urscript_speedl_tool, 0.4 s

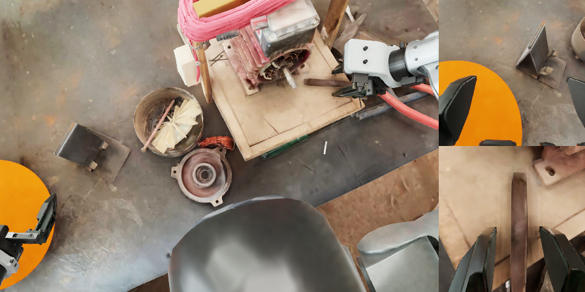R 211 608 230, -59 81 6, 8 -2 100, 35. L -285 529 21, 4 58 81, 100 -4 -2, 82. Camera 670, 0 98 19, 100 0 0

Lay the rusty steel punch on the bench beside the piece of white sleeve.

speedl(in_tool([0.002, -0.001, 0.000, 0.01, 0.01, 0.01]), a=5) # right
rq_move(255) # right
speedl(in_tool([0.000, 0.000, 0.000, 0.00, 0.00, 0.00]), a=5) # left
rq_move(0) # left
